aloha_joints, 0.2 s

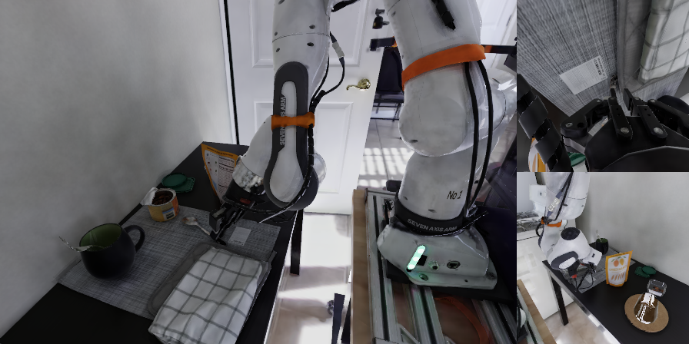R joints -35 33 34 -160 -2 214 13, 456 69 31, 46 25 -85, 27 87 41, 20. Camera 183 508 534, 28 -80 -54, -95 -31 -4
[-0.619, 0.576, 0.590, -2.785, -0.028, 3.742, 0.225, 0.23]

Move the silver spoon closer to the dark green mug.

[-0.604, 0.536, 0.595, -2.797, -0.003, 3.733, 0.235, 0.23]
